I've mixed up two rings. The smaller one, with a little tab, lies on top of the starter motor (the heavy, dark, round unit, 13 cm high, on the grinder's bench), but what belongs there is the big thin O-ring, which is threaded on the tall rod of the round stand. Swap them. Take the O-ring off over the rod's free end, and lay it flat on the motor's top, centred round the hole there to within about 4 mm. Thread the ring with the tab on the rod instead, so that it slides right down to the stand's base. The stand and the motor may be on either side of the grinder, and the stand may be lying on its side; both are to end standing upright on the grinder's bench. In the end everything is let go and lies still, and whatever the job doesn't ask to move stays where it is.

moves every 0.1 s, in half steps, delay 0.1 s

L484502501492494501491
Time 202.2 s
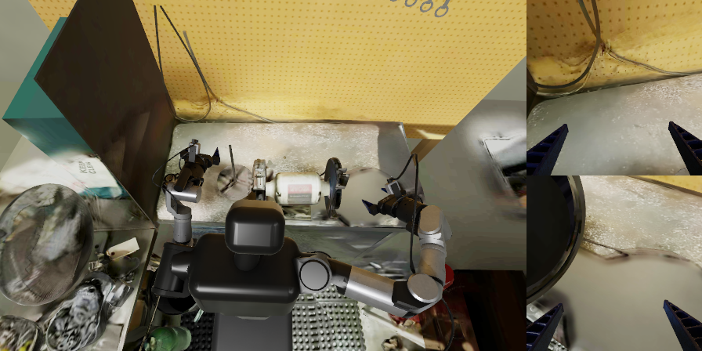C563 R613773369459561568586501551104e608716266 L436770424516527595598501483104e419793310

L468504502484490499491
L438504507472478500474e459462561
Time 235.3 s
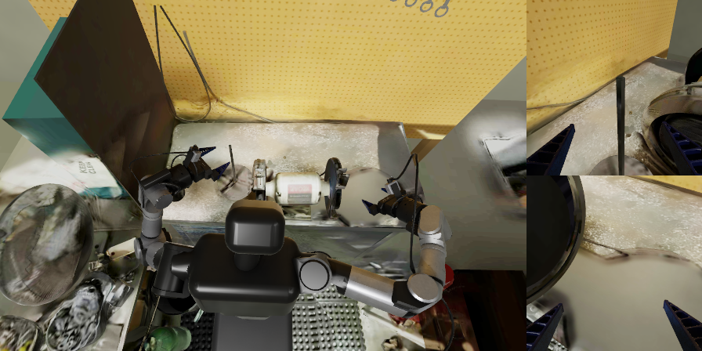C563 R613773369459561568586501551104e608716266 L460741394574516565566500425090e394780314

hold
hold
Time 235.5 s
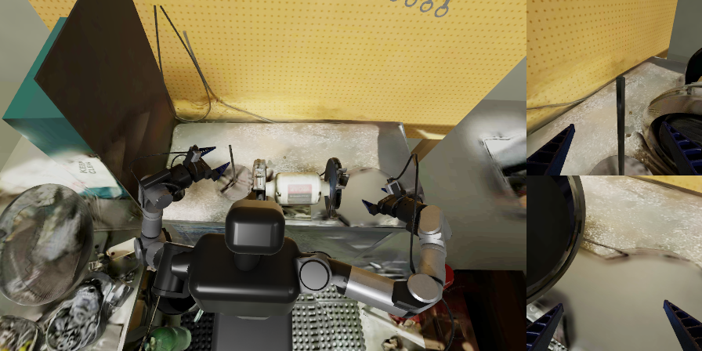C563 R613773369459561568586501551104e608716266 L460741394574516565566500425090e394780314

done
